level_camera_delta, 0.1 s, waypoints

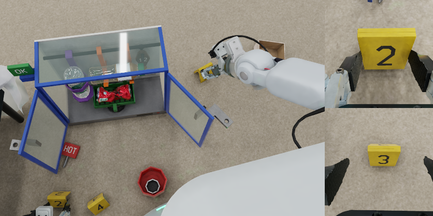R 175 1056 556, -27 85 46, 86 0 52, 95. L -341 1132 92, 0 70 71, 100 0 0, 58. Camera 1172, 0 94 35, 100 0 0

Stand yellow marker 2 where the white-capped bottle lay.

R498498502500500500501 L498511499500500500517
